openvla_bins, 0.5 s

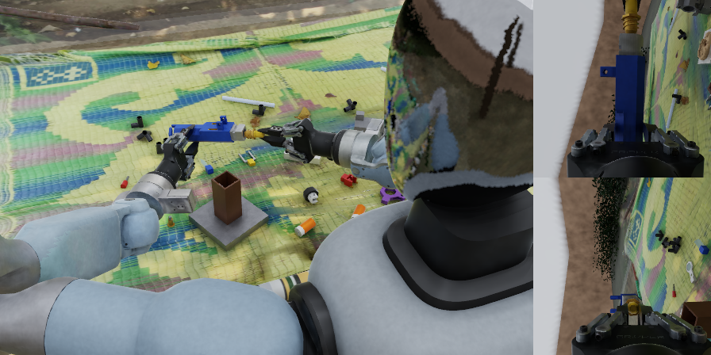R -8 -92 1055, -85 -19 49, 17 79 59, 15. L -158 -95 1102, 27 -62 74, 18 79 59, 36. Camera 883, 0 -75 -66

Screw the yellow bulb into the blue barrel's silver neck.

123 128 130 128 128 128 0 128 128 128 128 128 128 0
